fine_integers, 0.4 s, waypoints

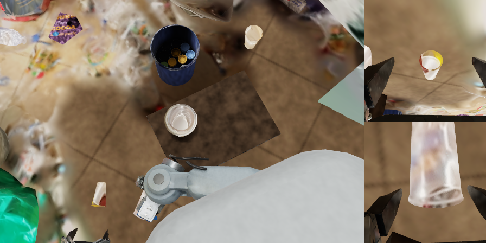R 217 86 37, 9 13 -99, 78 61 15, 80. L 181 298 78, 42 -22 -88, 46 89 0, 90. Camera 104 38 1207, 23 -10 -97, -41 -91 0
21730,8646,3707,13579,27948,2454,7980,18086,29837,7801,6319,25814,-1554,8955

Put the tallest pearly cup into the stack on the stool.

21909,8488,3217,13607,27959,2484,7872,18081,29836,7801,6323,25816,-1553,9030
